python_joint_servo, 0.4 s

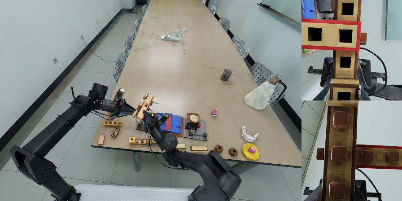R joints 39 89 33 79 -1 99, 334 -33 280, 72 59 36, 15 37 -92, 31. L joints -22 97 97 -44 58 -40, 333 18 302, 4 -93 -37, -15 -37 92, 31. Camera -64 -69 820, 67 0 -74, 2 -100 2
right.servo_j([0.678, 1.561, 0.570, 1.380, -0.011, 1.736])
right.gripper.move(0.031)
left.servo_j([-0.376, 1.698, 1.695, -0.764, 1.006, -0.690])
left.gripper.move(0.031)

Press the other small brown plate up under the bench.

right.servo_j([0.686, 1.561, 0.582, 1.391, -0.050, 1.741])
right.gripper.move(0.000)
left.servo_j([-0.407, 1.706, 1.686, -0.765, 1.014, -0.690])
left.gripper.move(0.000)
